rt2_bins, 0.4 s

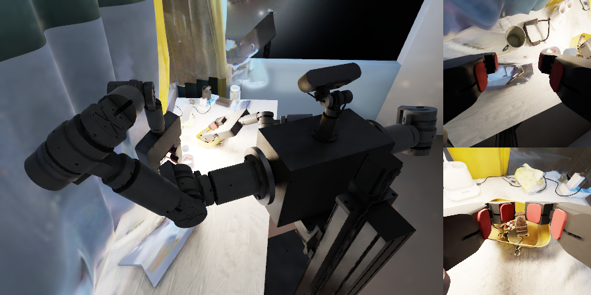R 724 135 62, 69 44 -58, 62 -77 16, 2. L 324 421 221, 31 -2 -95, 60 -78 21, 106. Camera -431 449 981, 71 -25 -66, -33 -94 0

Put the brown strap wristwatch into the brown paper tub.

0 132 117 133 125 114 133 255 128 128 128 128 128 128 0
